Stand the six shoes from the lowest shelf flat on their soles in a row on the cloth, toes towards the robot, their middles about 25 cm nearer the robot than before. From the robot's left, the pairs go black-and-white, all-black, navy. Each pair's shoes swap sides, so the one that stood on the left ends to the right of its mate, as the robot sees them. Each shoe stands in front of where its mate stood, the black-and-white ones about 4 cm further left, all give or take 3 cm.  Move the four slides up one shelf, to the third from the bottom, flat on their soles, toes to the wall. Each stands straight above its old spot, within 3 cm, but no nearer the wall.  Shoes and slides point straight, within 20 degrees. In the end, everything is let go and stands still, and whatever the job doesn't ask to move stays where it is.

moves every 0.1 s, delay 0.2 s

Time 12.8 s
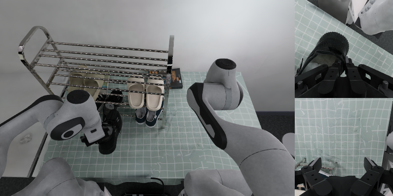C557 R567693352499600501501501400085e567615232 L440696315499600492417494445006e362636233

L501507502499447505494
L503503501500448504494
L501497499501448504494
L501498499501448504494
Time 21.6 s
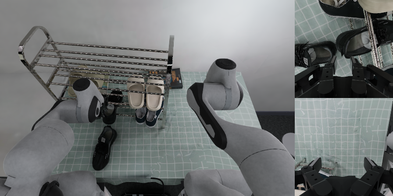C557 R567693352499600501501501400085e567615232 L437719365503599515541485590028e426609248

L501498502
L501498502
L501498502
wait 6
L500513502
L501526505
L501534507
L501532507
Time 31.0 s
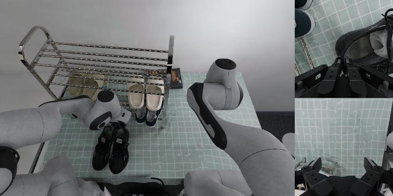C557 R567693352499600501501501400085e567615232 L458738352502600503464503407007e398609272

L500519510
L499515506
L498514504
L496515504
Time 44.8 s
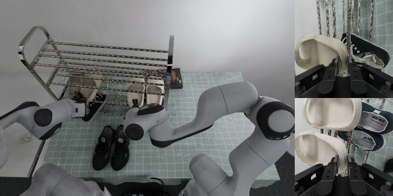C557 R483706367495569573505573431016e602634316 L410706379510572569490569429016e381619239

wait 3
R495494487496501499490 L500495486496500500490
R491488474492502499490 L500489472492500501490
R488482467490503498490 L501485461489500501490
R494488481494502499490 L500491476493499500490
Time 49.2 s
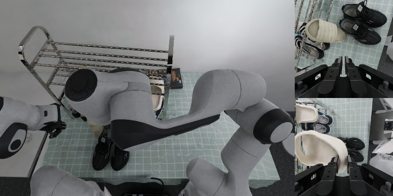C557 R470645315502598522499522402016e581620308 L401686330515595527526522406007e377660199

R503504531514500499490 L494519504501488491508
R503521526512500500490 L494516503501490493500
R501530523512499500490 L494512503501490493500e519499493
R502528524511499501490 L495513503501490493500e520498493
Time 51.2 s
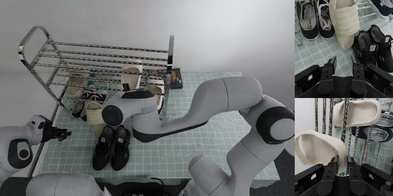C557 R477678369504569573501573431016e593625311 L391719337541581542586482452030e394652196

R499498500 L501523510500493492500
L504516511500497497500e473504507
L503513509e477505507
L505514508
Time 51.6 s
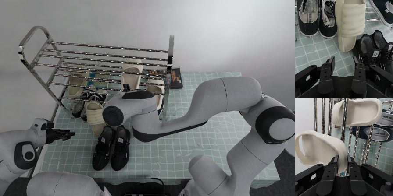C557 R477677369504569573501573431016e593625311 L393727340545578544587473460036e387651199

L506510508
L503508505
L502507504
L501505504e493495507
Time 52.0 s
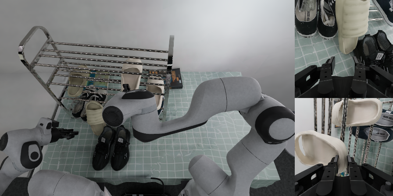C557 R477677369504569573501573431016e593625311 L395732342544578544587473460036e380653201

L502505505
L502506504
L502506504
L500503503
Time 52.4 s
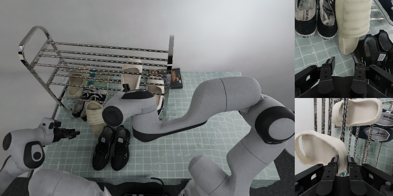C557 R476677369504568573501573431016e593625311 L397734344544578544587473460036e377652204

L498502501
hold
hold
hold
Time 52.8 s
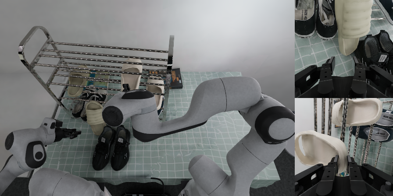C557 R476677369504569573501573431016e593625311 L397735344545578544587473460036e374651206

R500499499500500500521 L504512508
R500499499500500500521 L510524515
R500499499500500500520 L511521515
R501498498500500500512 L510519516
R501497496 L507522515e470491545
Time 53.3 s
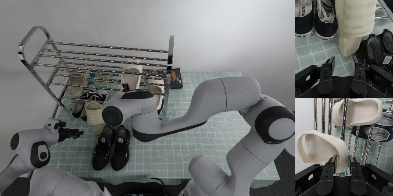C557 R476677369504568573501573431032e593625311 L401742348545578544587473460036e368646216

R502498497 L508520510e475495536
R502490488 L510517514
R501481478 L506519513
R501480478 L508519509
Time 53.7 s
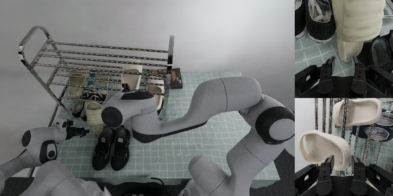C557 R476675367504568573501573432036e593625310 L404749353545578544587473460036e357641235

R506494477499501500500 L511516513
R511506473497501500500 L508519513
R510505475 L506516508e494496546
R519506484496500501500 L505506506500500499479e497500522
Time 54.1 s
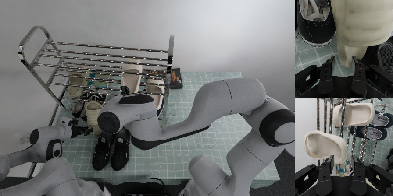C557 R477671356504570572500572430036e594625309 L407757357544578544588473460036e354637252

R527514492493501501500 L498501501500499499479
R528515491494501501500 L497502497500500499482
R527513491495501501500 L501500498500500500477
R527515490495501501500 L501500500500500500480
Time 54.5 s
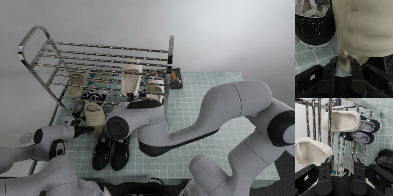C557 R486675350504575566498566425036e602629310 L408759358545577545588472460020e353636262

R527514492495501501500 L501499500500500500481e498503497
R527516496495500502500 L500499499500500500481e496506493
R527519496495501501500 L500498499
R524518497495501501500e525517492
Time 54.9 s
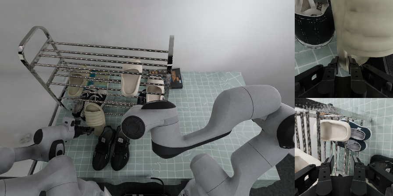C557 R495681347504579561496561421036e612636310 L409758358545578544588473460019e353636261

R520522503497500500500e521514492 L499494497
R513523507498500500500 L498490496
R511525508 L496489494
R506513504499499502500 L499494496
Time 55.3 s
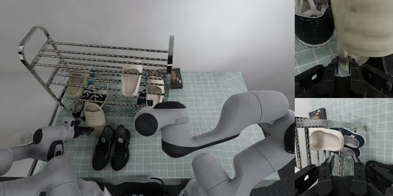C557 R504690348505583556494556418036e620642308 L408756357544578544588473460018e352638256

R503509505 L500494498
R501510507 L500492500e500510478
R501514508 L498491497e501513471
R500511507 L498493495
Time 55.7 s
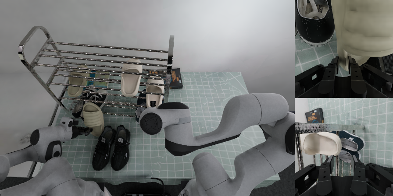C557 R506695350504583555494555417036e623645308 L407754356544578544588473460018e353640246

R501507505 L499494497
R501506504 L500494499
R501507504 L500494500
R500507504 L499495498
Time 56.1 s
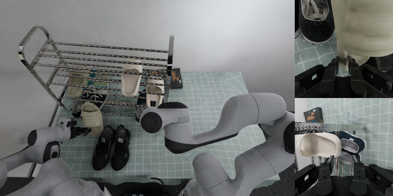C557 R506699352503583555494555417036e623646308 L406752354544578544588473460018e353643238

R500507504 L500495498e501511482
R500504502 L500496499e499512485
R501502501 L500497500
hold
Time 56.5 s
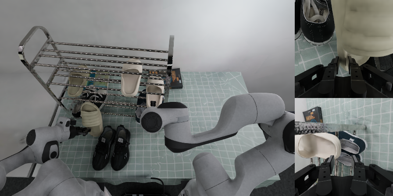C557 R506701354503583555494555417036e623646308 L406750354545578544587472460018e354644235

Re500496497
Re499496497
hold
hold
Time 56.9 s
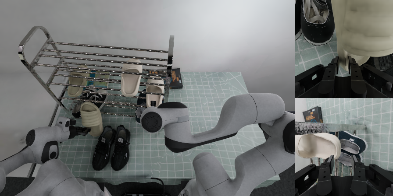C557 R506701354503583555494555417036e623646308 L406750354545578545587472460018e354646233

hold
hold
hold
hold
hold
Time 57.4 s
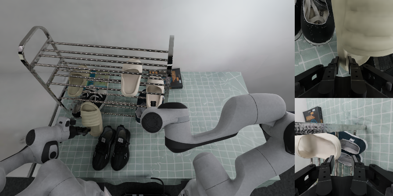C557 R506701354503583555494556417036e623646307 L406750354545578545588472460018e355647230

L495479496
L491457491501499500490
L488442485502497500490
L491445482
L496445489498498500490
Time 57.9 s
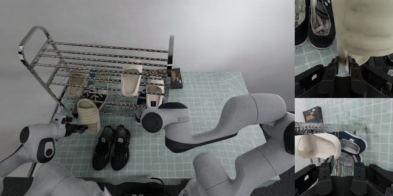C557 R506701354503583555494556417036e624646307 L402736351543577547589473462018e362652217

L496443494495498500490
L496442494494497500490
L496442492494497500490
L496442492494497500490
